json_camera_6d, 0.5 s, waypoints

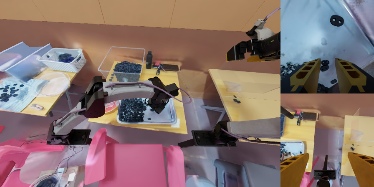R 450 -155 411, -1 11 99, 100 2 1, 94. L 100 97 590, 11 48 87, 69 60 -42, 34. Camera 558, 0 -56 -83
{"right": {"position": [0.450, -0.155, 0.411], "rotation": [0.018, -0.994, 0.106, 1.000, 0.019, 0.006], "gripper": 0.094}, "left": {"position": [0.100, 0.097, 0.590], "rotation": [0.718, -0.643, 0.266, 0.687, 0.595, -0.417], "gripper": 0.034}}

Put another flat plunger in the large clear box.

{"right": {"position": [0.450, -0.155, 0.411], "rotation": [0.018, -0.994, 0.105, 1.000, 0.018, 0.007], "gripper": 0.094}, "left": {"position": [0.096, 0.100, 0.593], "rotation": [0.720, -0.635, 0.280, 0.688, 0.600, -0.409], "gripper": 0.023}}
